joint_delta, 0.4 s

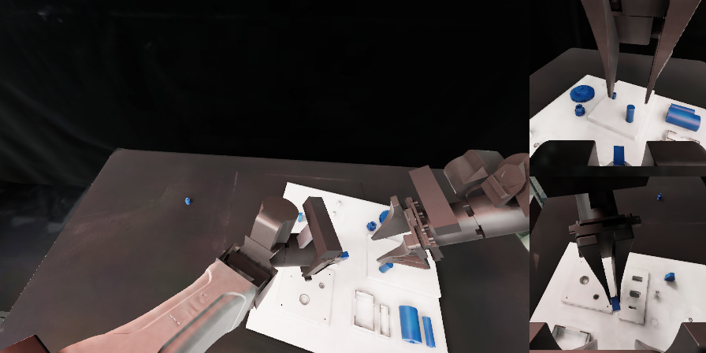R joints -3 110 97 -78 -49 -91, 363 -170 134, 2 76 -65, 100 -4 -1, 41. L joints -31 111 63 24 46 17, 361 -97 82, 17 -94 -30, -98 -19 2, 9. Camera 192 55 550, 63 0 -78, 4 -100 2

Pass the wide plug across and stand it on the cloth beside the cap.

R493399378692524720499 L590421408529517509491
